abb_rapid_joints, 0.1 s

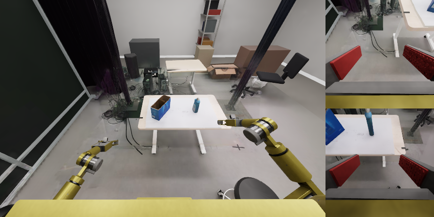R joints -82 70 -117 119 -1 -82 -147, 589 -445 281, 66 -2 -75, -1 -100 1, 83. L joints -78 -91 105 -100 21 44 -22, 554 429 98, 72 3 -69, 2 -100 -2, 83. Torso joints 295. Base. Camera 61 1 911, 73 1 -68, 0 -100 -1
T_ROB_R: MoveAbsJ [-82.0,70.4,-116.5,119.4,-0.7,-81.6,-147.1], vmax, fine, tool0;
T_ROB_R: g_MoveTo 82.6;
T_ROB_L: MoveAbsJ [-78.1,-90.8,104.5,-99.6,20.6,44.3,-22.3], vmax, fine, tool0;
T_ROB_L: g_MoveTo 83.0;
Set_torso [295.0];
Set_base [0.0,0.0,0.0];

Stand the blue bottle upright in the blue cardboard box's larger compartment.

Set_base [7.0,6.7,0.0];
